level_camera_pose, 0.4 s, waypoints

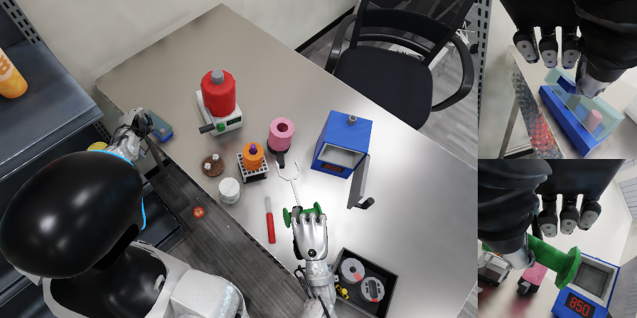R 143 687 203, -14 68 72, 14 73 -67, 20, tips 14 -88 135, 13 -122 135, 15 -88 86, 26 -92 78, 38 -100 70. L -244 732 478, 58 75 32, -41 -7 91, 0, tips 10 96 125, 8 111 123, 11 95 81, 26 99 78, 41 102 69. Camera 781, 0 89 45, 100 0 0
R536672301486568572514573433020t500500500i500500500m500500500r500500500l500500500 L439683370558575532459493591000t500500500i500500500m500500500r500500500l500500500

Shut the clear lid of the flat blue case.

R536672301485568572513573433000t499502501i500501500 L436684369557575534457492590000
